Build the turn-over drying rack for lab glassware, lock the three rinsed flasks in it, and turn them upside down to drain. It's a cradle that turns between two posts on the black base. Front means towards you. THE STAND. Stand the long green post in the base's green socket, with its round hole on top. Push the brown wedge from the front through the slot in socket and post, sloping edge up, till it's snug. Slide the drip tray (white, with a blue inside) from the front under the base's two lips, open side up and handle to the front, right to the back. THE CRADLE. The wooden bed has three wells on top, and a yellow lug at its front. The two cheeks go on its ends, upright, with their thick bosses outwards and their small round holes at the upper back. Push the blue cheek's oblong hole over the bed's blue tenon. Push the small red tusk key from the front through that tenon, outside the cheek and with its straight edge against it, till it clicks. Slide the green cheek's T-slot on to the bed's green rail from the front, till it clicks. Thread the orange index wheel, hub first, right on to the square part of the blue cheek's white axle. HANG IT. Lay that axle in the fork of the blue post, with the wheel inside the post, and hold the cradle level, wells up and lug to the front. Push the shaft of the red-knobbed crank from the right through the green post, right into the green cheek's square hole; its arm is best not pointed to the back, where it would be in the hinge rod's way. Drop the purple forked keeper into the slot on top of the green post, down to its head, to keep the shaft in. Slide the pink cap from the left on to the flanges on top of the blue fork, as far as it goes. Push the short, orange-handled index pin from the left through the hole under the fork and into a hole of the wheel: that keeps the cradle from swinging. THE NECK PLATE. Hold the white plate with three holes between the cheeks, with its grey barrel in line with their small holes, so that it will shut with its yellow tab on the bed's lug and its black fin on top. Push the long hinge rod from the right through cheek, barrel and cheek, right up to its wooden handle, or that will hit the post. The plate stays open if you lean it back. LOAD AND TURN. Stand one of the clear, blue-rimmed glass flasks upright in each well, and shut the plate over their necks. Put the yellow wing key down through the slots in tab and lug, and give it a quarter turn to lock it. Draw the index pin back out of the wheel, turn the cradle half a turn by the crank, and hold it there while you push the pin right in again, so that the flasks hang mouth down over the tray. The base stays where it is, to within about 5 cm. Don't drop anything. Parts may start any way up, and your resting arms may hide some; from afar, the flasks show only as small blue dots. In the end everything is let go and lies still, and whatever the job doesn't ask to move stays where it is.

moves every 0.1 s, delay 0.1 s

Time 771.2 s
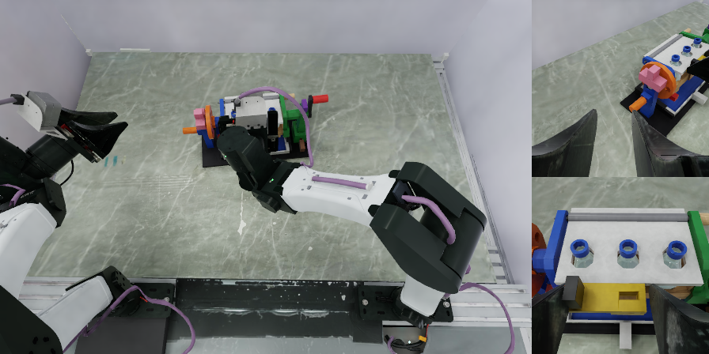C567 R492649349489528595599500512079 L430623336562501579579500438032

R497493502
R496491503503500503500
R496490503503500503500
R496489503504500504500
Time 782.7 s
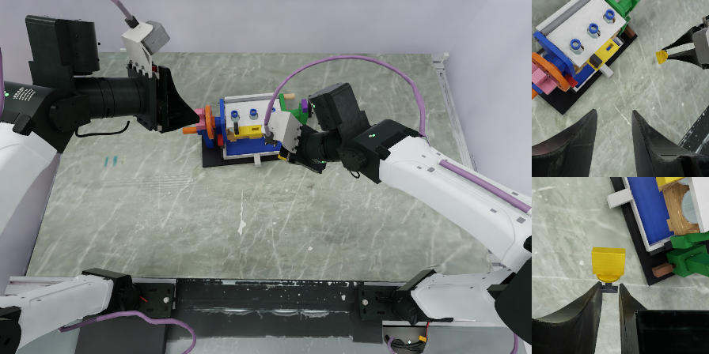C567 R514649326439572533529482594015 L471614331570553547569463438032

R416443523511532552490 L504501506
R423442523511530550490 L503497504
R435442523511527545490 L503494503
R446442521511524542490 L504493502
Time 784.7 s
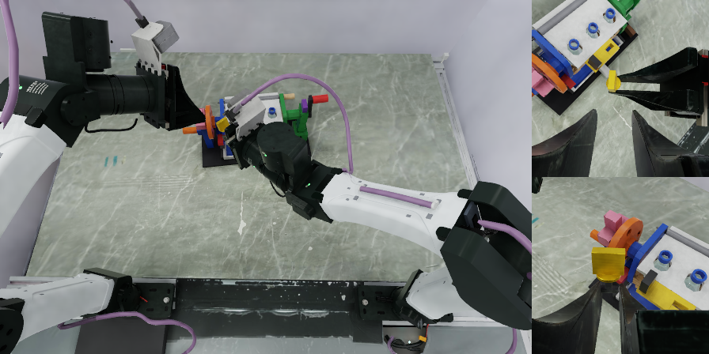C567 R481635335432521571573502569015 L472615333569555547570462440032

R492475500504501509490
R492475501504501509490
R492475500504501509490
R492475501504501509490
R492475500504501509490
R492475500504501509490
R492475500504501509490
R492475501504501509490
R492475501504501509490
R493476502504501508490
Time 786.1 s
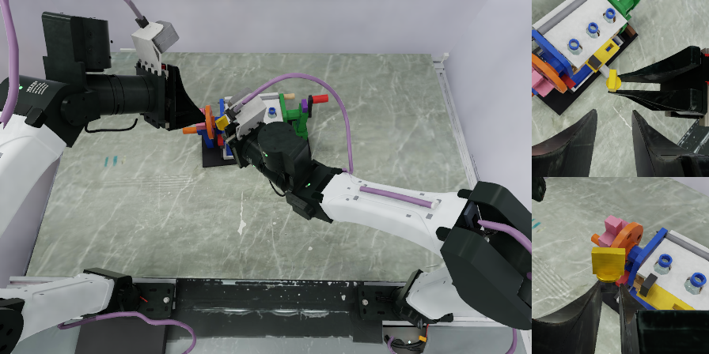C567 R480634336432519571573503569015 L472615333569555547570462440032

R495479501503501507490
R495479502503501507490
R494479501503501507490
R494479501503501507490
R494479501503501507490
R495479502503501507490
R495479502504501507490
R495480501504501506490
R495481501503501506490
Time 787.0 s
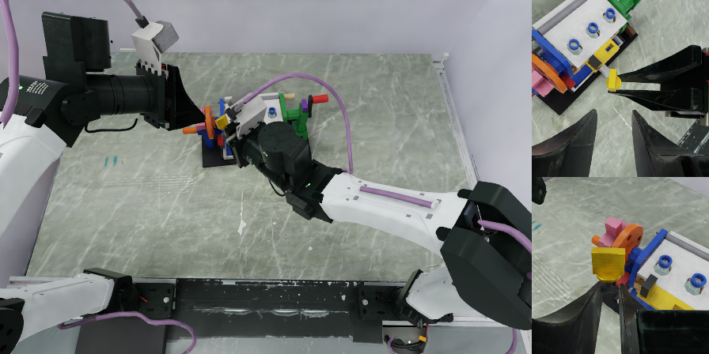C567 R480634336432518571573504568015 L472615333569555547570462440032

R495482501503501505490
R495483500503501505490
R495483500503500505490
R496487500502500504490 L504505502500501500495
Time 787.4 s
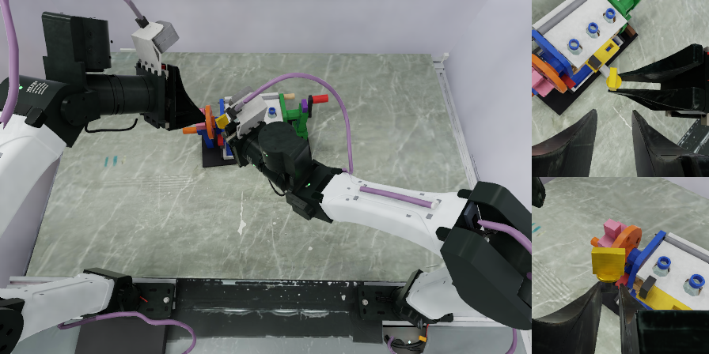C567 R480633336433518572573504568015 L472615333569555547570462440032

R497490501502500503490 L507510504499502501495
R497490501502500503490 L507510504
R498492500 L508513504
R498494500501500502490 L507511504500502501500
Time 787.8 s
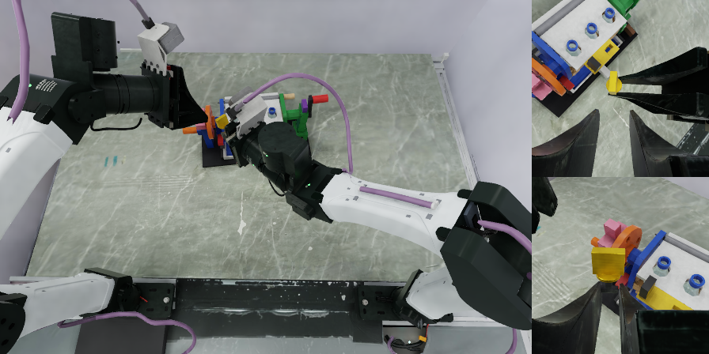C567 R480633336433518572573504568015 L474617334570556545570462439027

R498496500 L507511504
R498497499 L506514503499502501500
R498497499 L505515502
R498497499 L504516502499502502500
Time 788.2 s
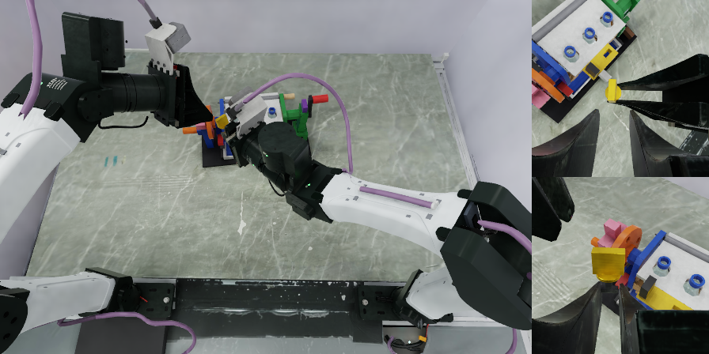C567 R480633336433518572573504568015 L475618335571555545569462438027

R498497499 L505517501499502502500
R498497499 L505517500498502502500
R498497499 L503515499498502502500
R499498499 L501513498
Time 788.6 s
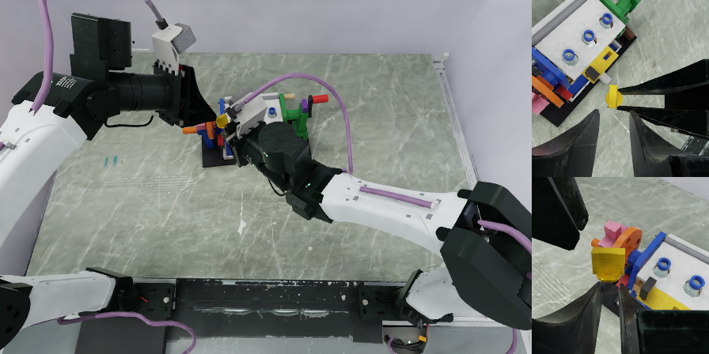C567 R480633336433517572573504568015 L477620336571555543568462437027

L500511498
L500510497
L500510497
L500510497
R501502500 L500510497
L500510497
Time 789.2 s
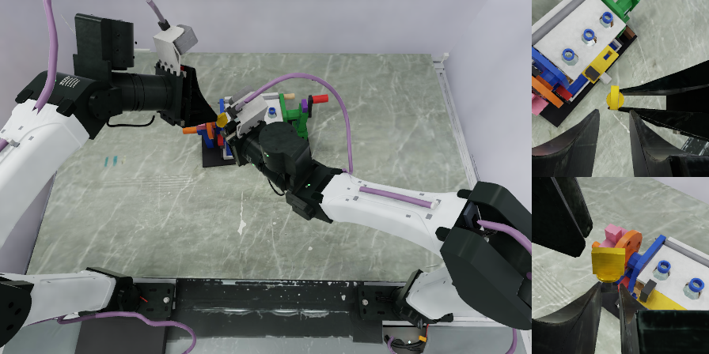C567 R480632336432516572573504568015 L477620337571556543568462437027

L500509497
L500506498
L500503499
hold
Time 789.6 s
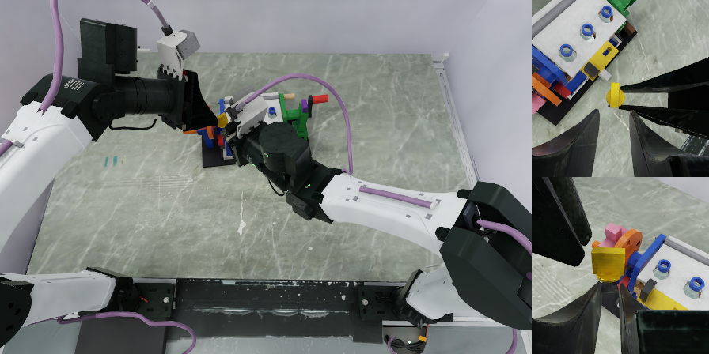C567 R480633336432516572573504568015 L477622336571557542568462437027

hold
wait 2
L502502502502500500500
L504503504503501500500
L505503505503501499500
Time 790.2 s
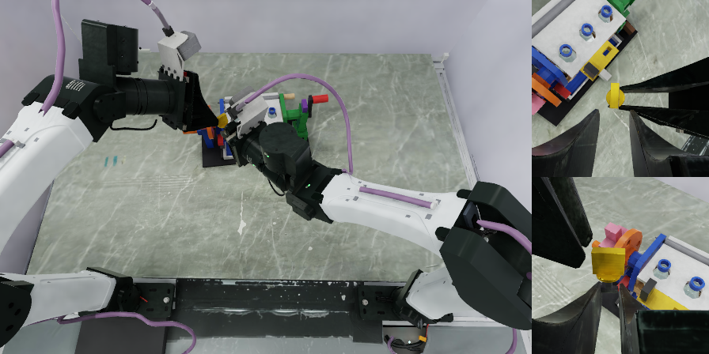C567 R480633336433516572573504568015 L478623336571557541567462436027

L505501506503501499500
L505502507
L506503506
L506504505501501500500
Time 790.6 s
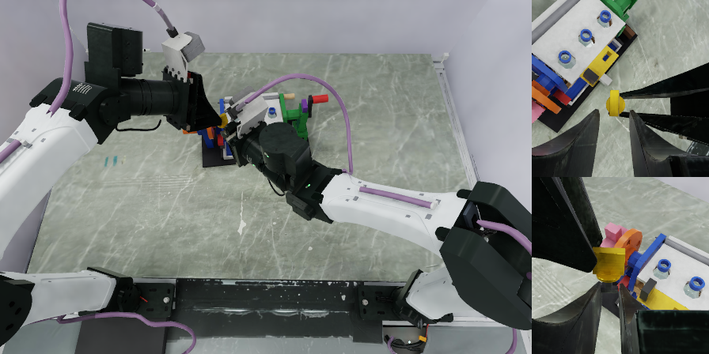C567 R480633336433516572573504568015 L479624337572555542566463435027

L504503503
L501502503
L500501502
hold
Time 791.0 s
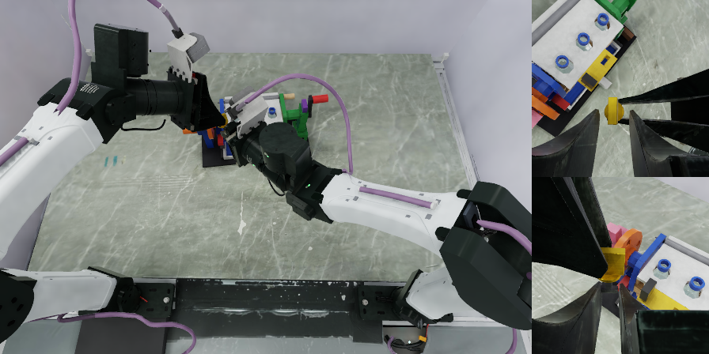C567 R480633336433516572573504568015 L481625337573555541565464434027

hold
hold
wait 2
L499501501500499500473
L499500501500499500473
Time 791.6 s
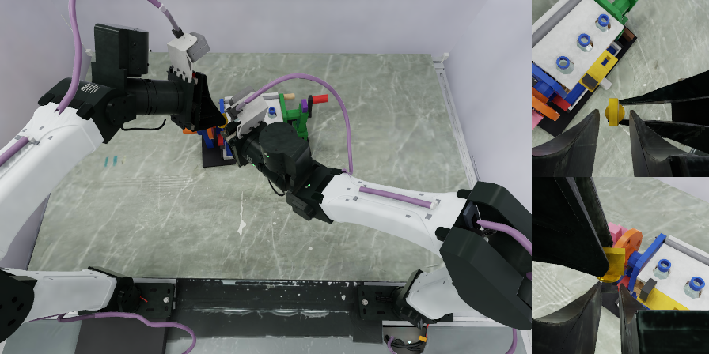C567 R480633336433516572573504568015 L481625338573555542565464434023

L499500500500500500483
L499499501500499501494
L499499501500499501494
L499499501500499501494
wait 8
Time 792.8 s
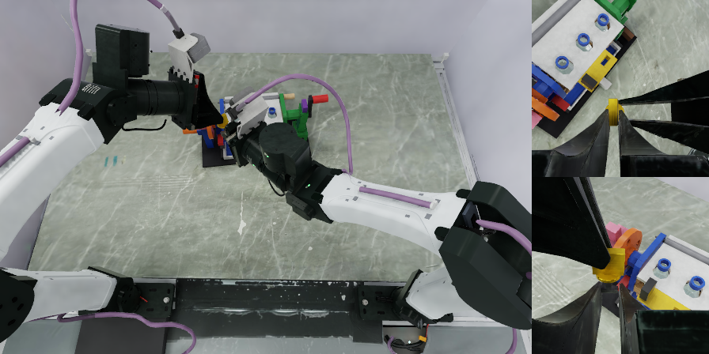C567 R480633336433516572573505568015 L481625338573555542565464434008

hold
hold
hold
hold
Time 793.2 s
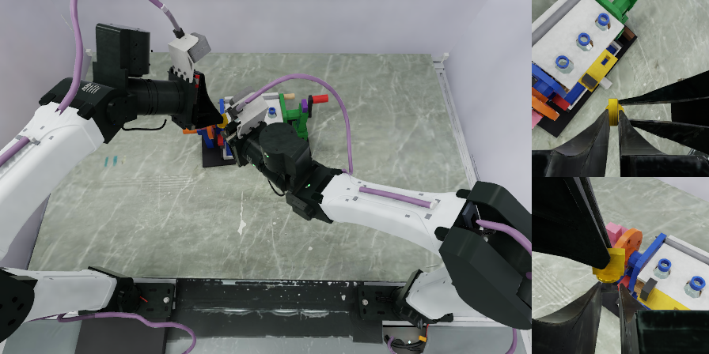C567 R480633336433516572573505568015 L481625337572555542566464434008

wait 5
R500500500500500499515
R500500500500500499515
R500500500500500499514
hold
L501499499
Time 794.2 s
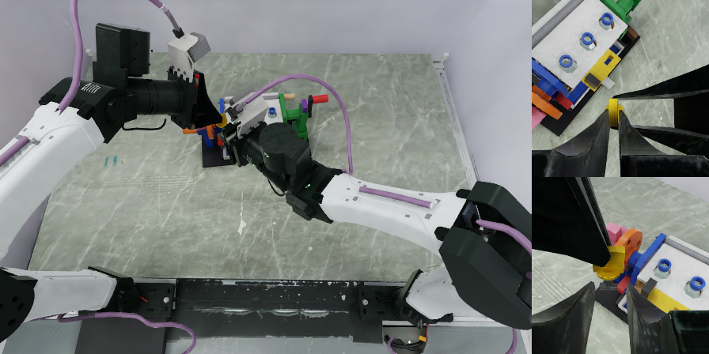C567 R480633336433516572573505568029 L480625338571556543567465434008

L502499498
L502499498
R509507490498500497500 L502499498
R518513481497500496500 L502499498
R525511474497500496500 L502499498
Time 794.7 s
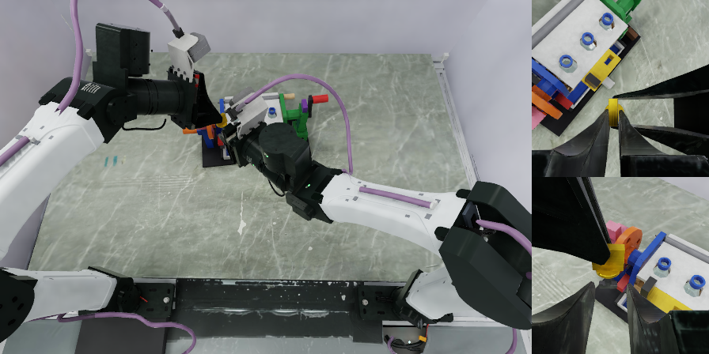C567 R481634335433518572573504568029 L480625338571556543567465434008

R529504471498500498500 L502499498
R532491480 L502499499
R537487489 L502499499
R549490506500502502500 L502499498
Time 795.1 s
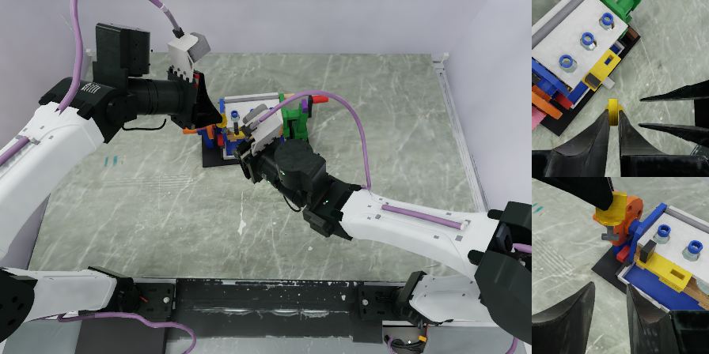C567 R488636327432521571573504569029 L480625338571556543567465434008

R558494520499502502500 L502499498
R565495530500501503500 L508490504504507498493
R564493529501499505500 L514482509509513497493
R561493521502496505500 L521485512512522498493
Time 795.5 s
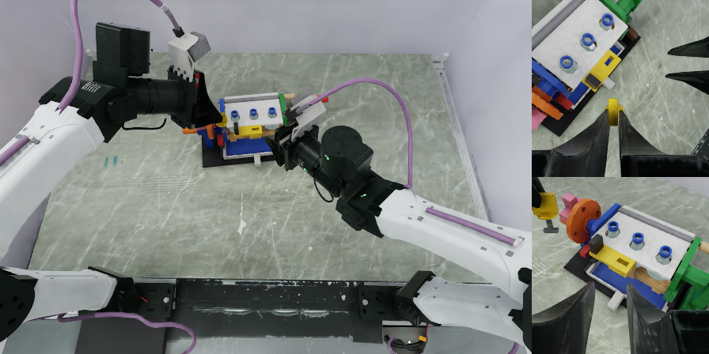C567 R507632335437518576578506563029 L481624339571555543566466433008

R559492517503495505500 L527494510513530499493
R559489511505494505500 L530503509514535500493
R560488507506494505500 L532507509515538501493
R561487500507493504500 L531508505515536500493
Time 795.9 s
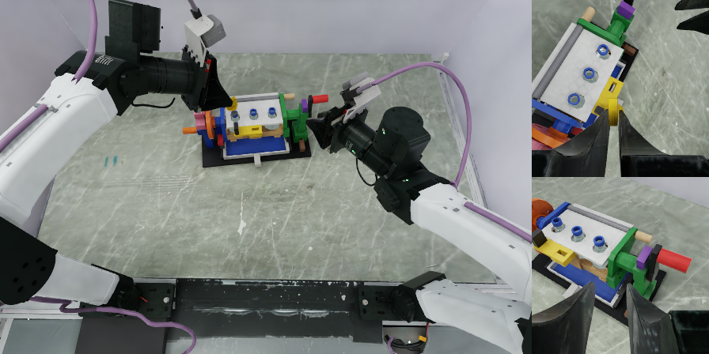C567 R530631344440516578580509560029 L487622347579551533550476417008

R561486495508493504500 L529506502515534499493
R559487488509493503500 L522517495511527499493
R556489483509492502500 L516527492507520499493
R549488479509492501500 L512528488503515499493
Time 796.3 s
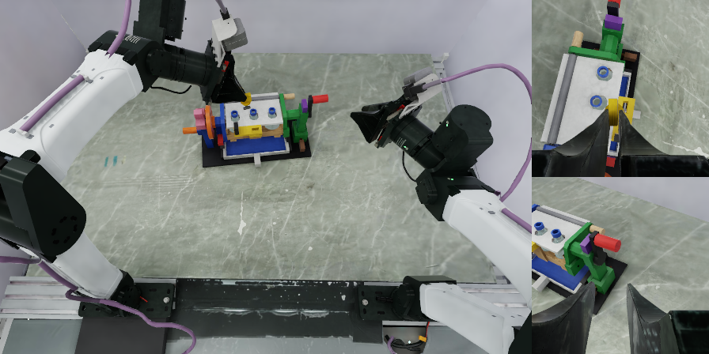C567 R554628346442510581581509557029 L493626351585550518527489404008

R543487478510492500500 L511526486501512499493
R532488478509492499500 L510518488500509498493
R526491478507492499500 L509511488499507497493
R516493482506493498500 L508507489499506497493
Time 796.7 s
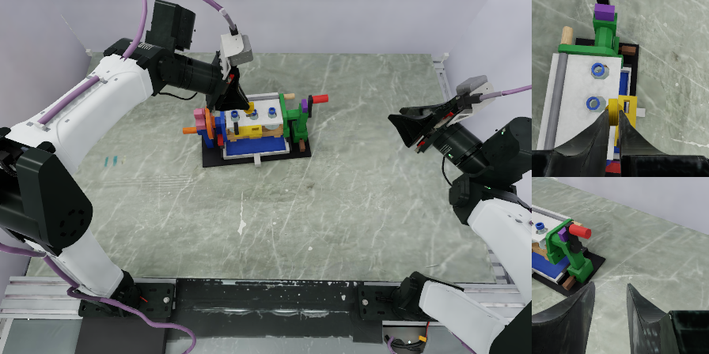C567 R571625342442504581581505558029 L494632351585551513520492402008

R511494485505494498500 L507505490498505497493
R503496489504495498500 L507505489498505497493
R499497491503496499500 L507505489498505497493
R498499494502497499500 L507505489498505497493
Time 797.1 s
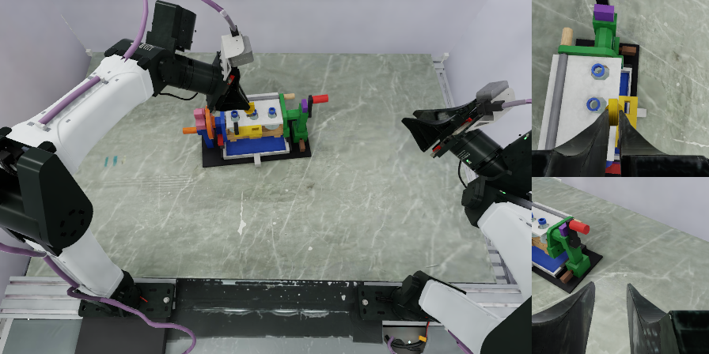C567 R575623339439501579579502561029 L494632351585551513519493402008

R498499495 L507505489498505497493
R499500495 L507505489497505497493
R500500496 L507505489497505497493
R500500496 L506505490497504497493
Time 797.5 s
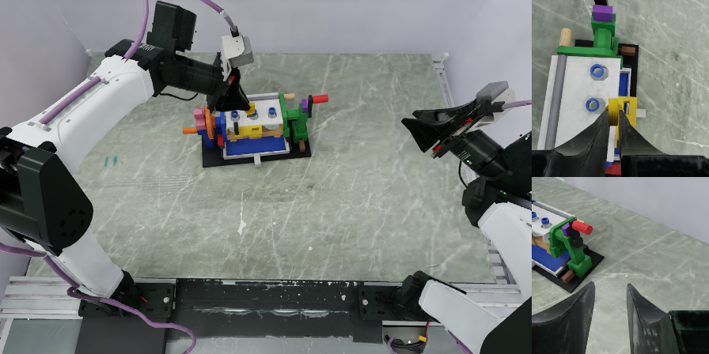C567 R575623339438501579579501562029 L495633350585551512518493402008

R500500496 L505505491498503498493
R500500496 L504506492498503498493
R500500496 L504504492498503498493
R500501496 L504503493498503498493
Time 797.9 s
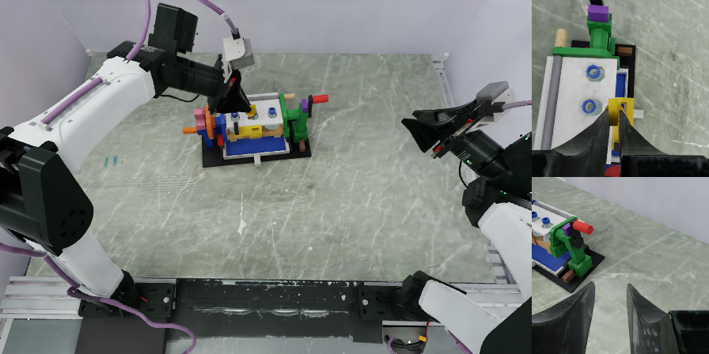C567 R575622338438501578578501562029 L495633350586551511518492402008

R500502497 L504502493498503498493
R500503498 L504502493498503498493
R500503499 L504503493498503498493
R500503499 L504502493498503498493
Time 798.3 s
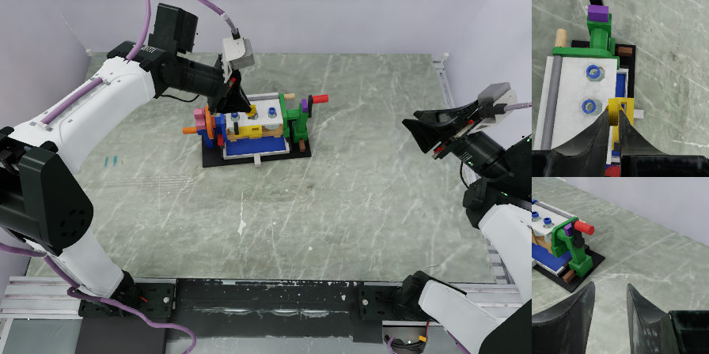C567 R575622338437500578578500563029 L495633350586551511518492402008

R500503499 L504502493498503498493
R500503499 L504502493498503498493
R500503499 L504502493498503498493
R500503499 L504502493498503498493
R500503499 L504503494498502498493
R500503500 L502503495
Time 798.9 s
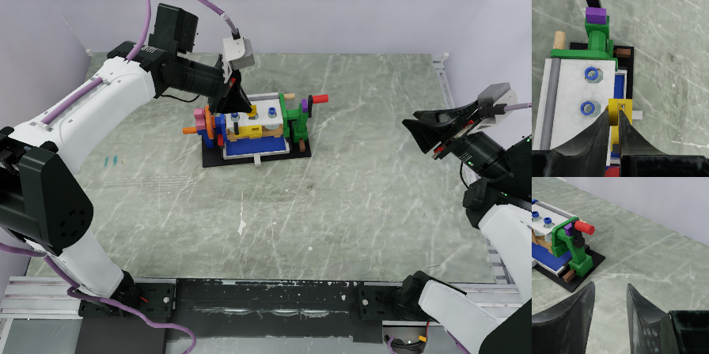C567 R575622338437500578578500563029 L496633349586550510516492402008

L501503497
hold
hold
hold
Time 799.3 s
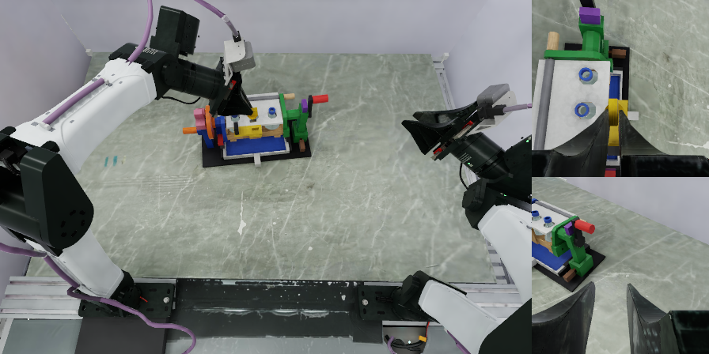C567 R575622337437501578578500563029 L496634348587549509515490402008

L501504499
L501508499500501500493
L501507499
L502506500
L502507500501502500493
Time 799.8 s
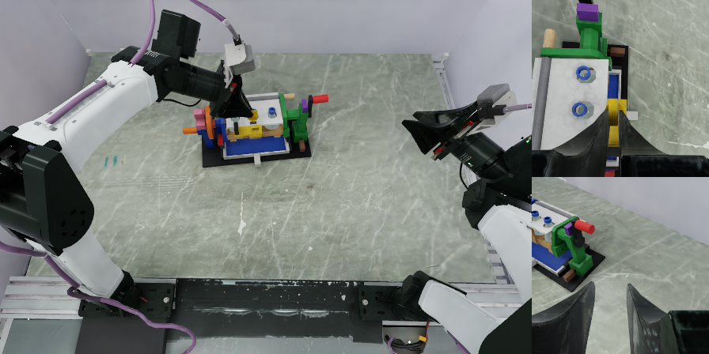C567 R575622337437500578578500563029 L496635348587549508515490402008

L502508499
L502509499
L502510499500502500493
L502507500
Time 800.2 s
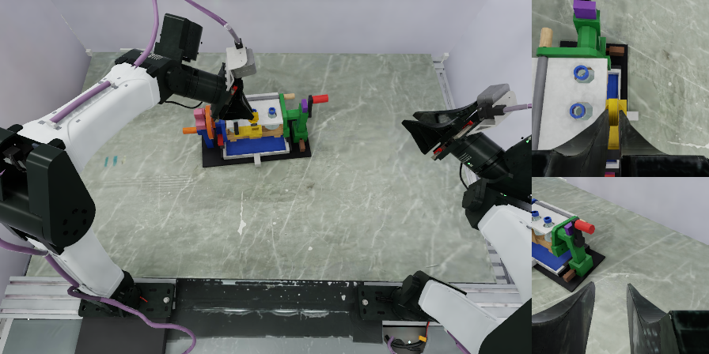C567 R575622337437500578578500563029 L496637347587549507514490401008

L502505501
L501503500
hold
hold
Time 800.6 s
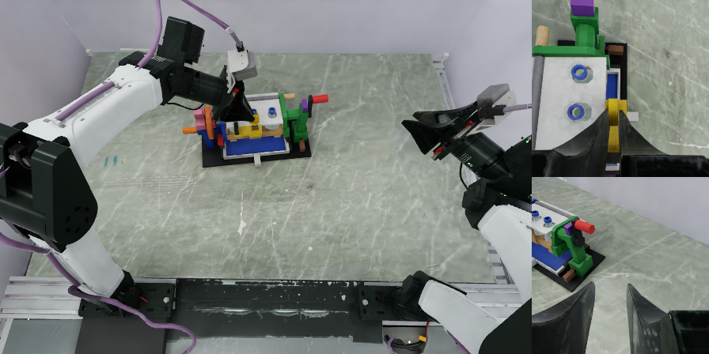C567 R575622337437500578578500563029 L497639347587549506513490401008

hold
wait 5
L500501501
L501502501501500500493
L501504501
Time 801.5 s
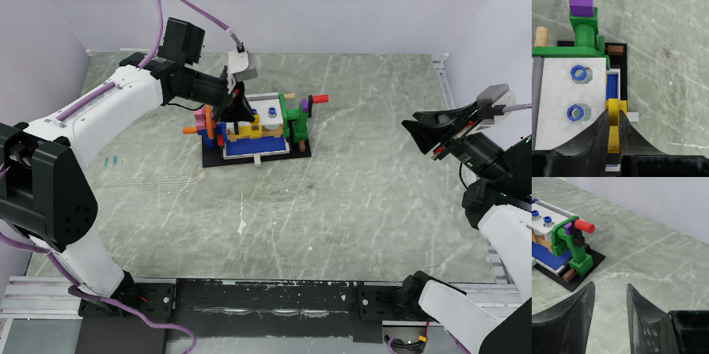C567 R575623338437501578578500563029 L497639347587549506512490401008

L501506501
L500505501
L500505501501500500493
L500506501
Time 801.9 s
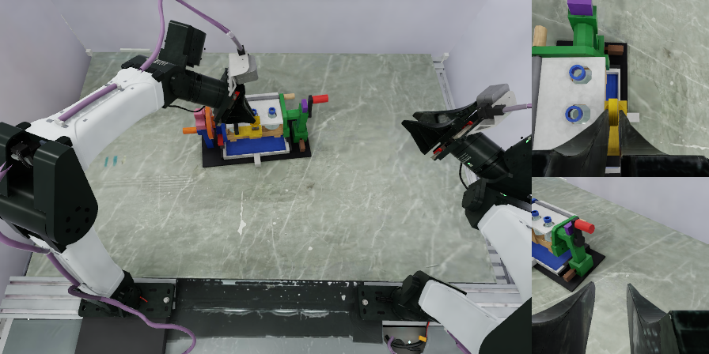C567 R575623338437501578578500563029 L497640347587549506512491401008

L500506501
L500504501
L500502501
hold
